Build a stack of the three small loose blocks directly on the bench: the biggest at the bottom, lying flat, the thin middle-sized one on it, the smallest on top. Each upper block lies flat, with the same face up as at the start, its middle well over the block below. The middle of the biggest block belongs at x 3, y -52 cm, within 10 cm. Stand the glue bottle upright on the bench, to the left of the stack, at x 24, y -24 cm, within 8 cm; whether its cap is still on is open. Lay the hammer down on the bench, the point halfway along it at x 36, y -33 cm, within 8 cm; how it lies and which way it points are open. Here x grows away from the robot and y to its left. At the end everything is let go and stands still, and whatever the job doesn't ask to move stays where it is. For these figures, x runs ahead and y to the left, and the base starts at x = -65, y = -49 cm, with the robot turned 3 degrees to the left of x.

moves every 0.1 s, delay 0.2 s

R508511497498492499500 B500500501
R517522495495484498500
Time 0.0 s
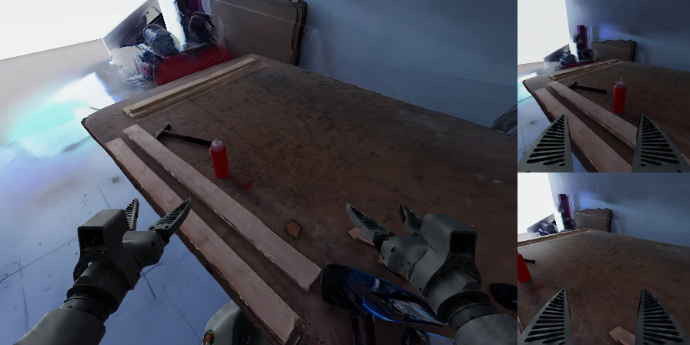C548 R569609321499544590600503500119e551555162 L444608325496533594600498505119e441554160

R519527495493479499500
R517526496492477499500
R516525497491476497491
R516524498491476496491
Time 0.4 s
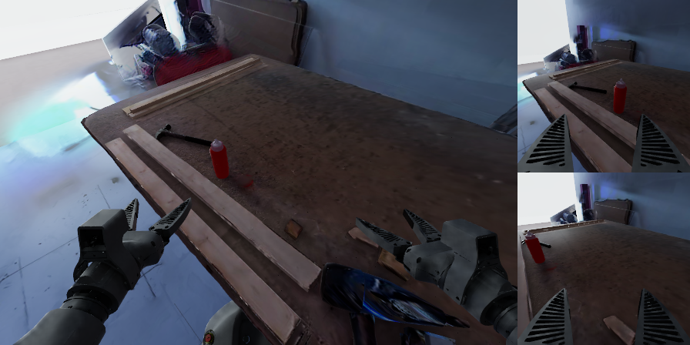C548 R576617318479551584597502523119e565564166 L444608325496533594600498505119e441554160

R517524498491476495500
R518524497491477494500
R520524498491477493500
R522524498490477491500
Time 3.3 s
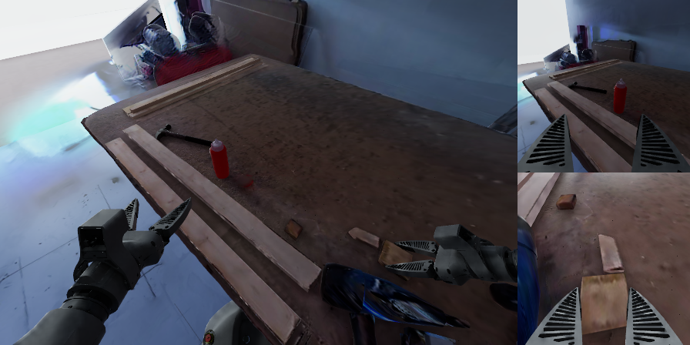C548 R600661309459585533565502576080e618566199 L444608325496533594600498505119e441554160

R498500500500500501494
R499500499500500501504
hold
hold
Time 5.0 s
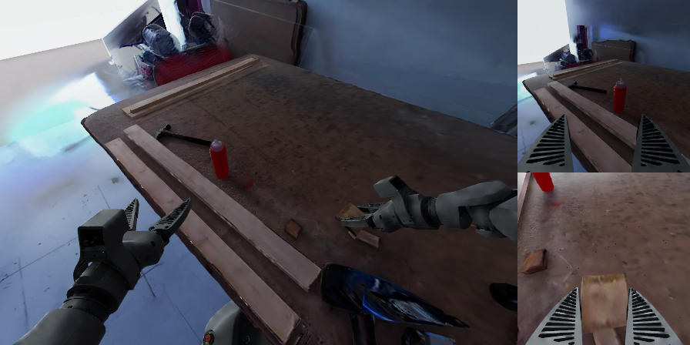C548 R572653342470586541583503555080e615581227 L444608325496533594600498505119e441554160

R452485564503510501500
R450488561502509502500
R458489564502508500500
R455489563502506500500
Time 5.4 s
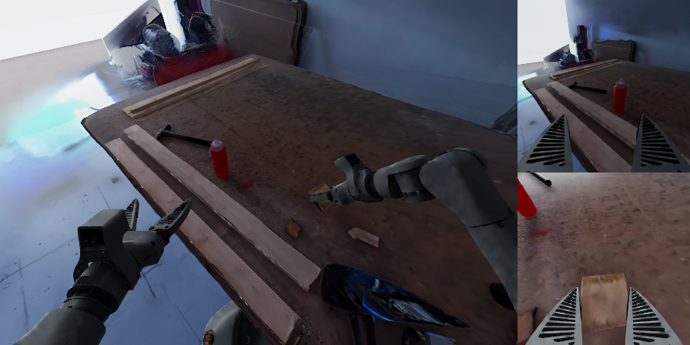C548 R552651364476585546590503543080e597594252 L444608325496533594600498505119e441554160

R453489561502505501500
R450491558502504501500
R455496553502503501500e470480544
R460500548e479477540
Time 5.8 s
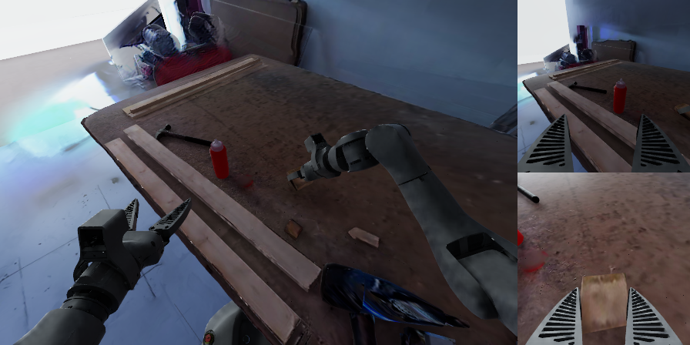C548 R534651387480585548594502535080e580592273 L444608325496533594600498505119e441554160

R481505539
R487509527
R495514514
R499513507
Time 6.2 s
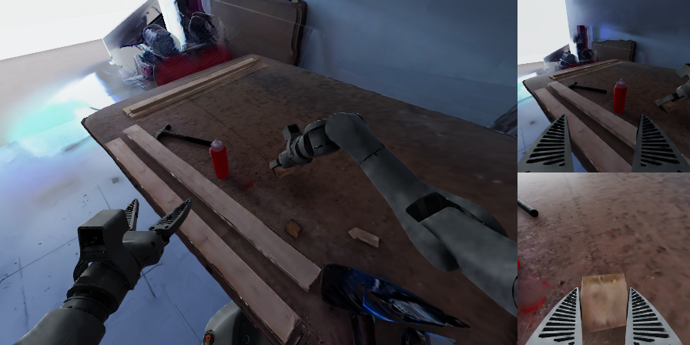C548 R520654402480585549594502534080e571587285 L444608325496533594600498505119e441554160

R502509504
R502506502e505498502
R502503502e505498502
R505498504
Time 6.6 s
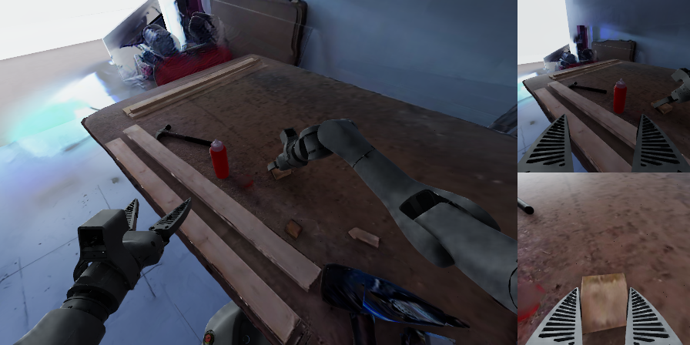C548 R518660404480585550594502534080e569586286 L444608325496533594600498505119e441554160

R503497504
R502498503
R501498502
R501498502
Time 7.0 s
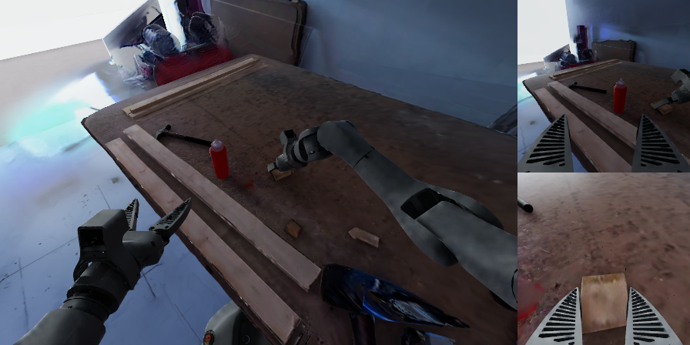C548 R519660404480584550594502534080e571586286 L444608325496533594600498505119e441554160

R501499502
R501499502
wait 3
R500501500
R501502500
R501503500500500500533
R501503499500500500533
R501502499499500499520
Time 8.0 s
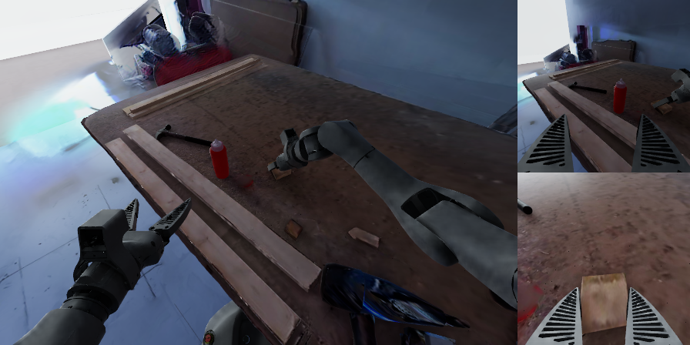C548 R519660405480584550594502533086e571586287 L444608325496533594600498505119e441554160

R500502499
R499502498
R500502497
R500502498
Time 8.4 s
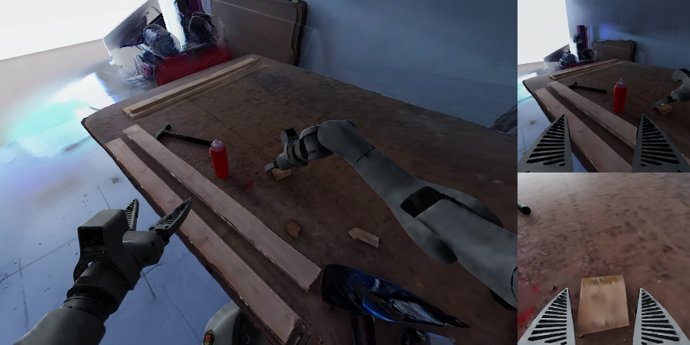C548 R520660405480584550594502533111e570585287 L444608325496533594600498505119e441554160

R500502498
hold
hold
hold
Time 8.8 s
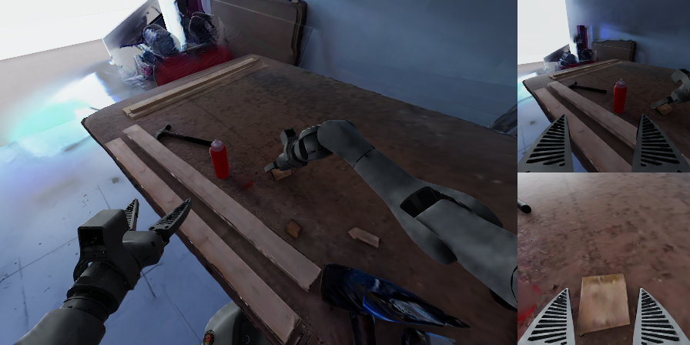C548 R519660405481585550594502533111e570585287 L444608325496533594600498505119e441554160

R501486499
R502472498
R512467483
R525470468500498501500
R537487453500496500494e552510468
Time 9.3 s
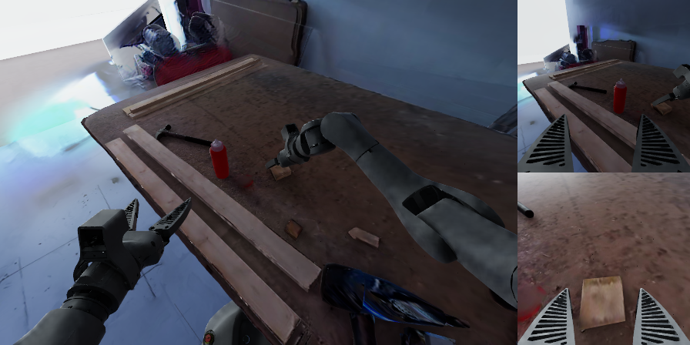C548 R521653403481585550594502533111e573585286 L444608325496533594600498505119e441554160

R543499446500495499494e564505460
R552504446500494498488
R550504446500492499488
R548505444499489499488
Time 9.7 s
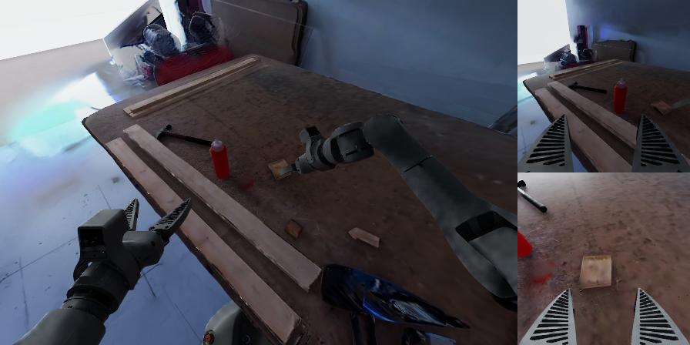C548 R534646386477584549592502539103e591587274 L444608325496533594600498505119e441554160

R549506444499488499488e574453446
R551505444500486498488e568439444
R553505444500484498488
R539510450498486498492
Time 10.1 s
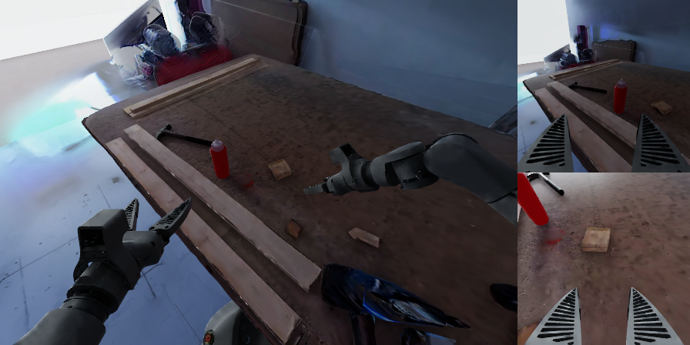C548 R552646365469584545585503553081e617575255 L444608325496533594600498505119e441554160

R530513457497489497500e518455471
R525510464498491498500e506482470
R522516457497491500500
R527521443495489501500
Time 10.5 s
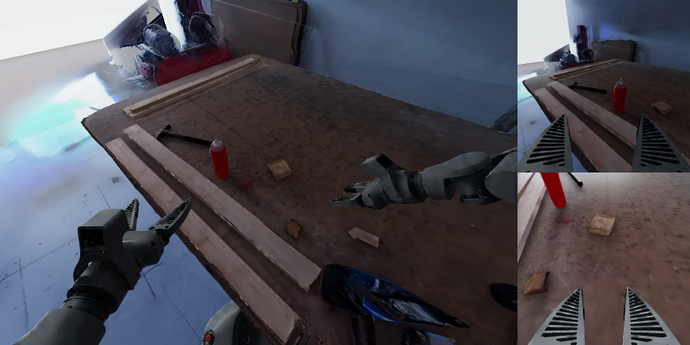C548 R567643352463583542574499568070e632554239 L444608325496533594600498505119e441554160

R533519437495487501500
R530515446496490502500e490515456
R523509459497493502500e491512466
R511501483
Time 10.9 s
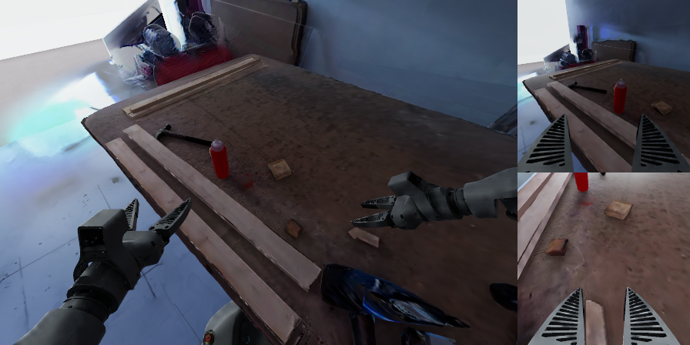C548 R579647333458585532561500579070e631555224 L444608325496533594600498505119e441554160

R502500495
hold
hold
hold
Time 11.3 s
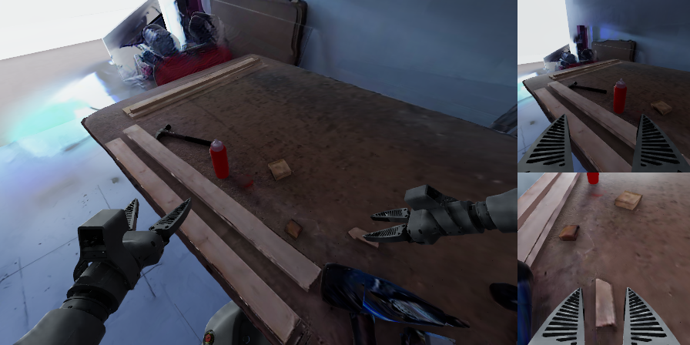C548 R584648326456585529558502582070e629558217 L444608325496533594600498505119e441554160

hold
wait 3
R500512500
R500526500
R502526503
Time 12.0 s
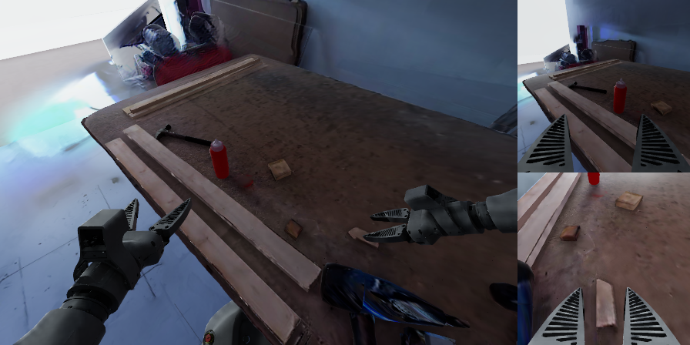C548 R583649326455585529557502582070e629558218 L444608325496533594600498505119e441554160

R502519506e496512503
R501514505e494514500
R500509506
R500504505501501500462
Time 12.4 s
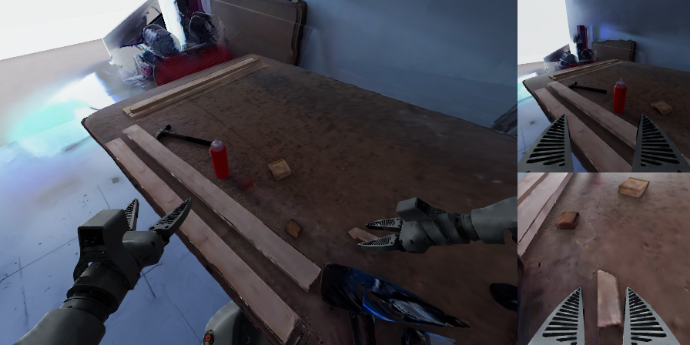C548 R584660325455585528557503582070e628560219 L444608325496533594600498505119e441554160

R501501504501501500462
R500500502501501500482
R500500501500500500495
R500500500500500500495
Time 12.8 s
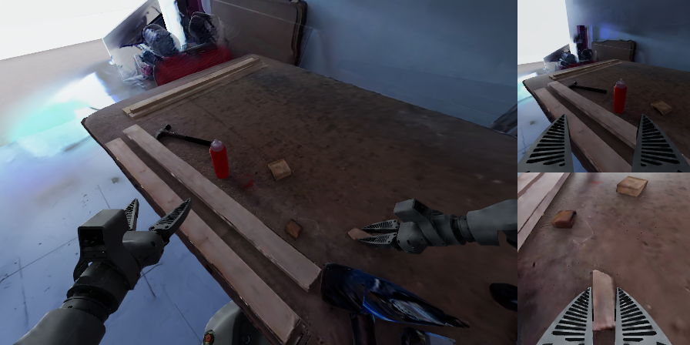C548 R584662326455584529558502582037e627563219 L444608325496533594600498505119e441554160

R500500500500500500495
R500500500500500500505
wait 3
R499485501
R499470501
R484466511501503503500
R471468523503506506500
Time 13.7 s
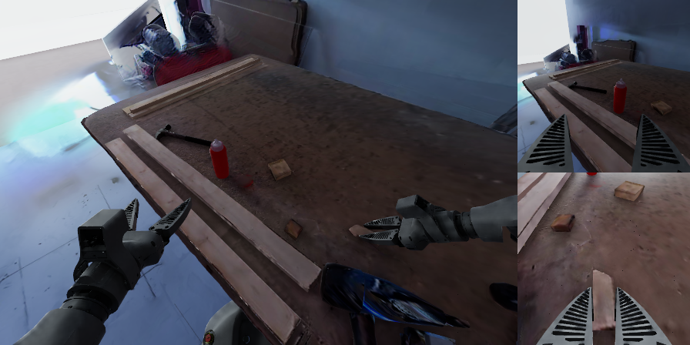C548 R584656328456584531557500582037e627562219 L444608325496533594600498505119e441554160

R462477543506510508500
R457488554507512509500e488530520
R456490560508514507500e483537526
R455485566509515506500
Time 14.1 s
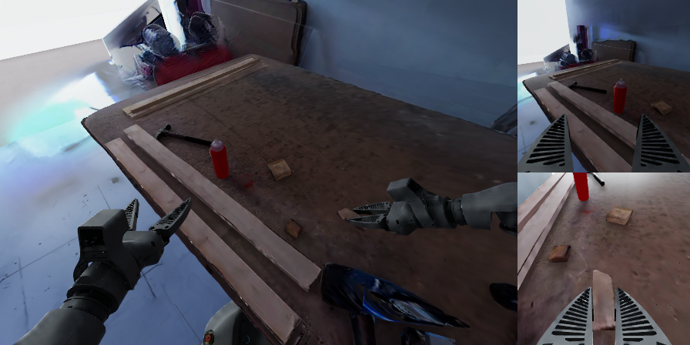C548 R572648338452579539566502575037e626565222 L444608325496533594600498505119e441554160

R454487564505515504500
R454487565503516502500
R453484567500516499500
R450484564496515498500
